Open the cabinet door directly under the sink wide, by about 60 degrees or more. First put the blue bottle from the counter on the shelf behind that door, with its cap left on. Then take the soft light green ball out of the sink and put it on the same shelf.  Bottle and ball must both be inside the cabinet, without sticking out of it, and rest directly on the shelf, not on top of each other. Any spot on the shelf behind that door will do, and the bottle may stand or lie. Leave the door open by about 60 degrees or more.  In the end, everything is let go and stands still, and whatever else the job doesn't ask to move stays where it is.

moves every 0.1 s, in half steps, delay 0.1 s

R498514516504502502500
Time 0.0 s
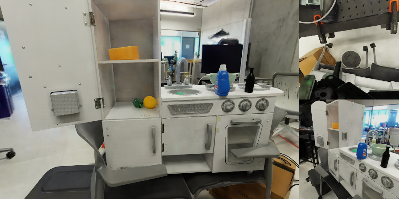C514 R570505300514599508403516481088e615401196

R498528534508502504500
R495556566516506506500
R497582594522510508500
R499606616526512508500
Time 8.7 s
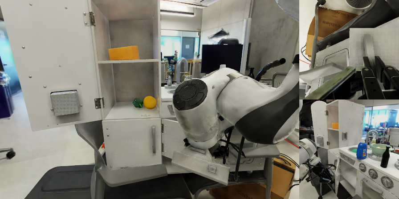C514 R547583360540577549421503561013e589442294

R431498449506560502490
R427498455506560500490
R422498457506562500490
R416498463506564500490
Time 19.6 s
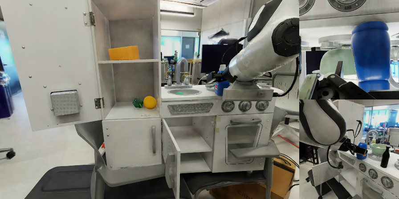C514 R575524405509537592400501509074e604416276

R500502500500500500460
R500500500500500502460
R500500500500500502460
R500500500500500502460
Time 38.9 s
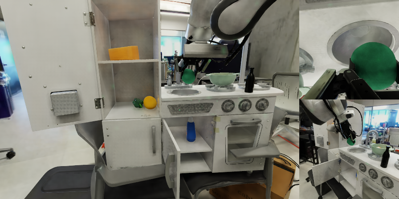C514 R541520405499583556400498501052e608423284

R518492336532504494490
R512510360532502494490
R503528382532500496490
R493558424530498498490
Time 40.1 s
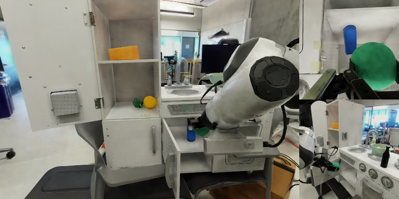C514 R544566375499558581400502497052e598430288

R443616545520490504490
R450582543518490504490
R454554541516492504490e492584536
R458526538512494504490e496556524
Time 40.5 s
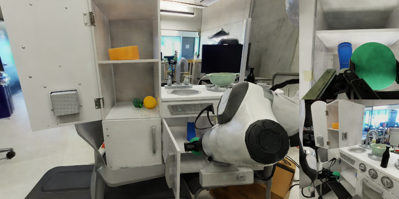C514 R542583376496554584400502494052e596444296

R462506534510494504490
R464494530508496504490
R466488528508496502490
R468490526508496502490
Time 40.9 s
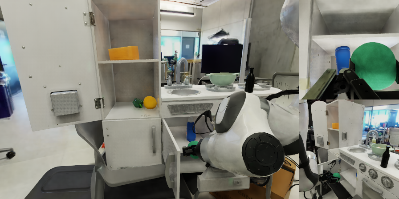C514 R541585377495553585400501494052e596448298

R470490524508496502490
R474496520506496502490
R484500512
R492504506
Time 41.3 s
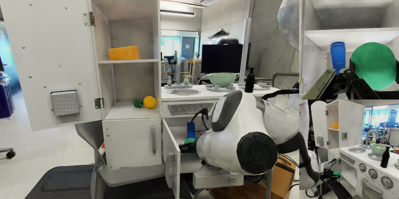C514 R537583380493550586400500492052e595449299

R498502502
hold
hold
hold
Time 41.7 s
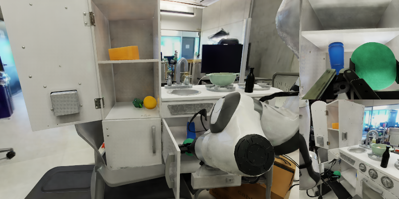C514 R537584380493550586400500492052e595450299

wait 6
R498502518
R498508538
R495516574
R493532598
R493546616
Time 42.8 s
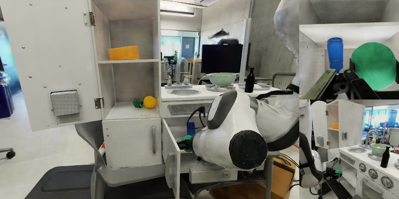C514 R536582388493548587400500492052e595453300

R491556624
R489562626
R487564626
R487568608
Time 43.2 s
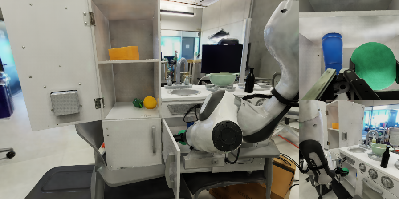C514 R536586405493548587400501492052e595464302

R489570592
R489568566
R487564548
R488550528e464572490
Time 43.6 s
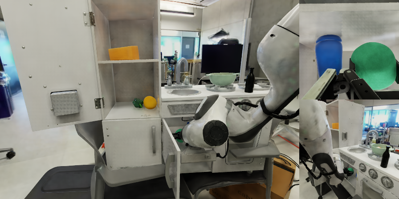C514 R536592417493549587400501491052e594477303

R488536514e468548490
R488524508
R490516504
R494514502
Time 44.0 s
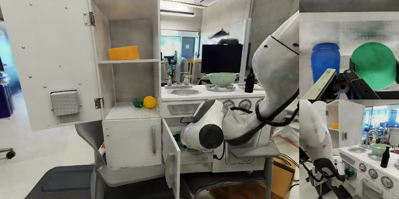C514 R534594419493548587400501491052e592483303

R500516498
R500516498
R498512498
R498508498
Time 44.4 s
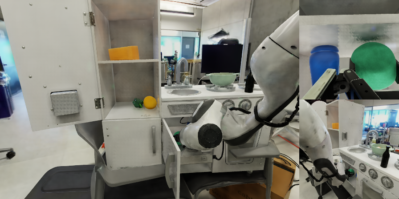C514 R534596419493550586400500492052e591484302

hold
hold
hold
hold
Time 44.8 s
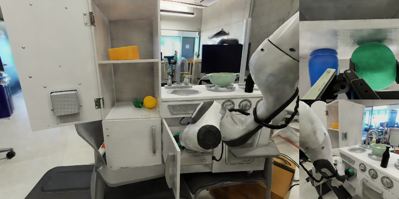C514 R534597419493550586400500492052e590485302

R502498500500500500519
R502498500500500500519
R502498500500500500519
R500498498500500500511
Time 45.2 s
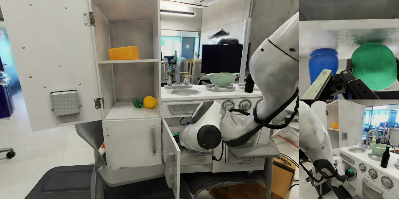C514 R534597419493550586400500492068e590485302

hold
hold
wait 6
R504488482
R508478466
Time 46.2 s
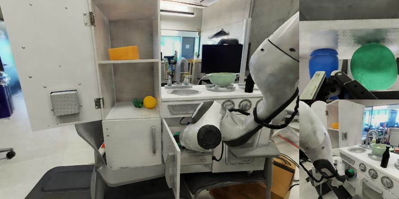C514 R534597418493550586400500492071e590483302

R517458434
R527440412
R533426392
R539416380
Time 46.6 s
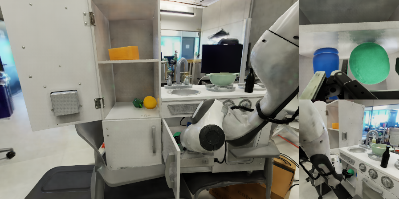C514 R534593410494551586400499493071e591473302

R541416382
R539418388
R531430410
R521442430504496498500
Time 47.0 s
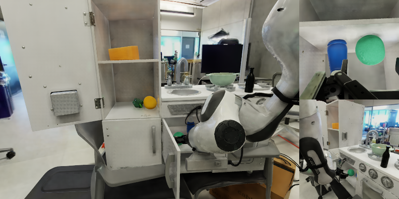C514 R540585396495552585400500494071e593457300

R510456456506496500500e532450490
R502468474506496500500e528472496
R496478488506496502500
R492482496504496500500
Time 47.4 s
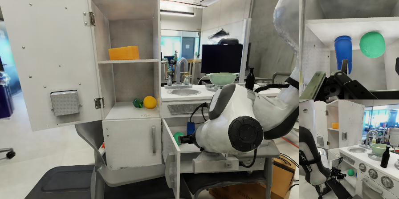C514 R542582390495552585400500494071e595450299

R488482500506494500500
R486480502506494500500
R488484500504496500500
R494488500
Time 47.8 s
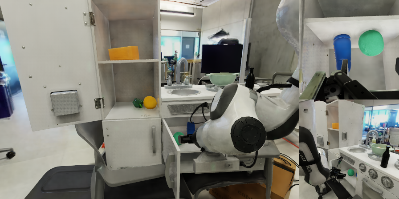C514 R541580390494551586400500493071e597449299

R498494500
hold
hold
hold
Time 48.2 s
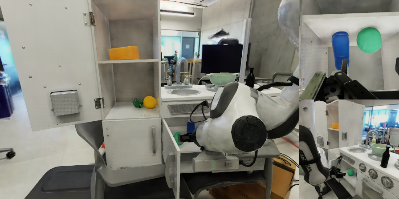C514 R541579390493550586400500492071e597449299

hold
hold
hold
hold
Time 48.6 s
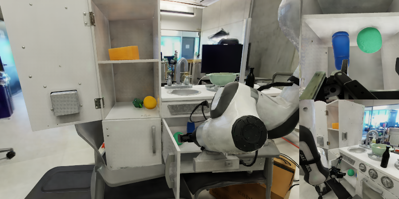C514 R541579390493550586400500492071e597449299

hold
hold
hold
hold
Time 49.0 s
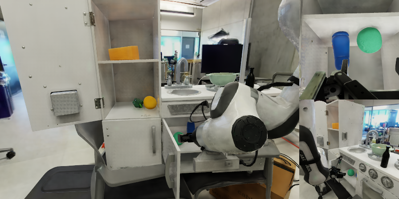C514 R541579390493550586400500492071e597449299

hold
hold
hold
hold
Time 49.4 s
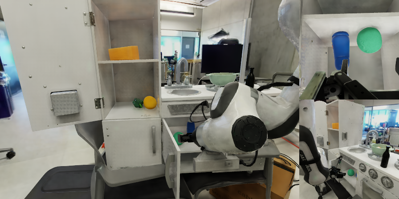C514 R541579390493550586400500492071e597449299

hold
hold
hold
hold
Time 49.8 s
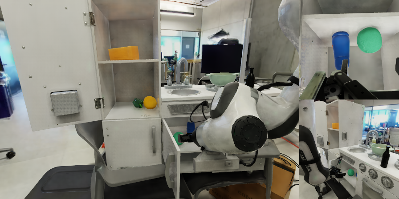C514 R541579390493550586400500492071e597449299

done
